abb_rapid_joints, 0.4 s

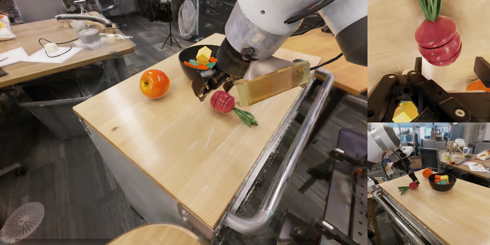R joints 3 2 3 -144 -57 165 82, 528 65 44, 42 -18 -89, 40 91 0, 70. Camera 352 387 299, 46 -54 -70, -78 -63 -3
MoveAbsJ [2.6,2.2,3.1,-144.5,-57.1,164.7,82.0], vmax, fine, tool0;
g_MoveTo 70.2;

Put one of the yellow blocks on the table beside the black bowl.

MoveAbsJ [1.7,0.0,2.3,-140.0,-32.2,157.8,46.6], vmax, fine, tool0;
g_MoveTo 70.0;
